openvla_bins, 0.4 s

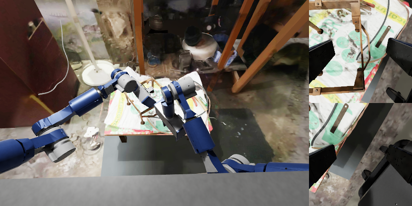R 83 135 708, 15 53 83, 55 65 -52, 86. L -11 -13 819, 42 30 85, 56 66 -51, 86. Base. Camera 831, -1 -61 -79

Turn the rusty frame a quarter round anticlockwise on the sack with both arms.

128 128 128 128 128 128 255 128 128 128 128 128 128 255 143 132 128
